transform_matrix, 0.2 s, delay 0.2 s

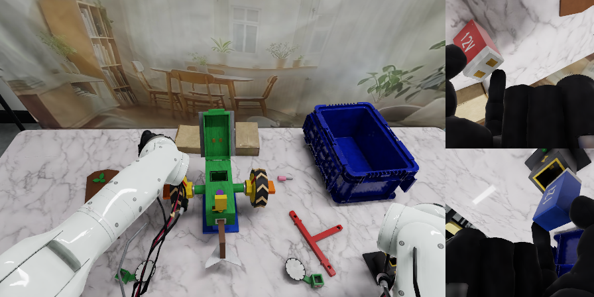R 345 -409 152, 15 15 -98, -29 95 10, 34, tips -20 -134 199, -8 -173 193, -30 -137 94, -13 -136 82, 2 -128 80. L 627 175 67, -3 3 -100, 87 49 -1, 38, tips -39 142 188, -27 181 184, -29 139 86, -18 136 76, 1 130 70. Camera 86 -10 715, 68 0 -73, -1 -100 0
right matrix: -0.946 -0.286 0.151 0.345 -0.265 0.953 0.148 -0.409 -0.186 0.100 -0.977 0.152; gripper: 0.034; thumb: -0.020 -0.134 0.199; index: -0.008 -0.173 0.193; middle: -0.030 -0.137 0.094; ring: -0.013 -0.136 0.082; little: 0.002 -0.128 0.080
left matrix: -0.490 0.871 -0.030 0.627 0.871 0.490 0.027 0.175 0.038 -0.012 -0.999 0.067; gripper: 0.038; thumb: -0.039 0.142 0.188; index: -0.027 0.181 0.184; middle: -0.029 0.139 0.086; ring: -0.018 0.136 0.076; little: 0.001 0.130 0.070

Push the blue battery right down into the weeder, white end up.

right matrix: -0.890 -0.442 0.109 0.346 -0.396 0.870 0.296 -0.391 -0.226 0.220 -0.949 0.182; gripper: 0.025
left matrix: -0.437 0.900 0.000 0.627 0.899 0.436 -0.042 0.155 -0.038 -0.018 -0.999 0.130; gripper: 0.042; thumb: -0.038 0.143 0.188; index: -0.026 0.180 0.184
